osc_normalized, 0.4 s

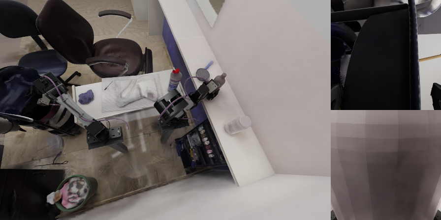R 116 -524 196, 37 -93 -9, -93 -37 0, 66. L 368 661 8, -21 95 -22, 5 24 97, 89. Camera -249 3 899, 35 -21 -91, -26 -96 12

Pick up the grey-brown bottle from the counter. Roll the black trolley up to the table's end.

[0.000, 0.000, 0.000, 0.000, 0.000, 0.000, -0.30, 0.099, -0.012, -0.001, 0.007, -0.007, -0.025, -1.00]
